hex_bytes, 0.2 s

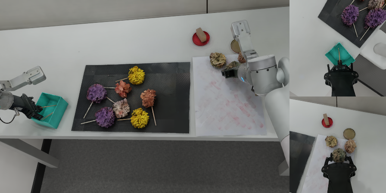R 136 803 482, -12 80 58, 98 0 19, 46. L -528 784 391, 17 96 21, 54 8 -83, 1. Camera 853, -17 88 45, 98 19 0

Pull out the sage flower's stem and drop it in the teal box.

7E2801834800800800FEB7F27FC837800800800FFF
